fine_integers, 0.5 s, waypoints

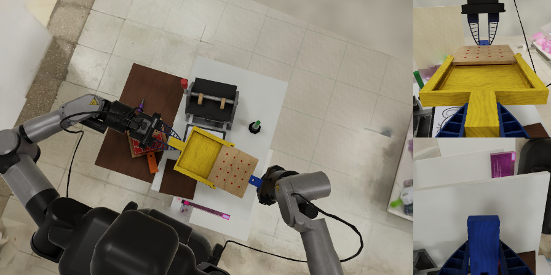R 339 -258 150, 0 18 -98, -100 1 0, 29. L 341 47 206, -1 -98 -21, -100 1 0, 29. Camera 228 -119 1245, 16 8 -98, 41 -91 0
33885,-25758,15048,-21119,21445,1957,2905,34130,4655,20636,13550,-13625,10978,2896

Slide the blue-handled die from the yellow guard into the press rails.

34228,-27724,14550,-21229,21427,1953,0,34324,7444,21279,13705,-13551,10975,0
